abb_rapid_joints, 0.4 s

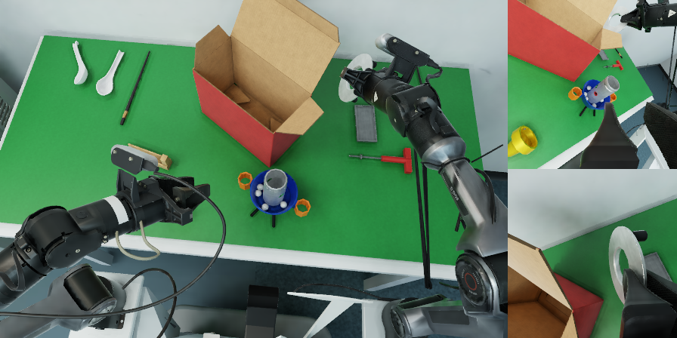R joints 17 91 -73 -11 31 43, 433 -195 221, 70 11 -70, -18 -93 -32, 10. L joints -43 42 -38 -11 31 -22, 173 109 266, 54 -67 -51, -45 -75 49, 37. Camera -30 1 861, 38 2 -93, 7 -100 0
T_ROB_R: MoveAbsJ [17.5,90.8,-72.6,-10.8,31.3,42.7], vmax, fine, tool0;
T_ROB_R: g_MoveTo 10.0;
T_ROB_L: MoveAbsJ [-42.7,41.6,-37.8,-11.3,31.4,-22.2], vmax, fine, tool0;
T_ROB_L: g_MoveTo 36.6;

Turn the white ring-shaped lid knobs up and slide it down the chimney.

T_ROB_R: MoveAbsJ [23.6,83.3,-66.9,-24.8,32.2,42.5], vmax, fine, tool0;
T_ROB_R: g_MoveTo 0.0;
T_ROB_L: MoveAbsJ [-44.8,41.1,-40.0,-26.6,26.8,-13.1], vmax, fine, tool0;
T_ROB_L: g_MoveTo 35.8;
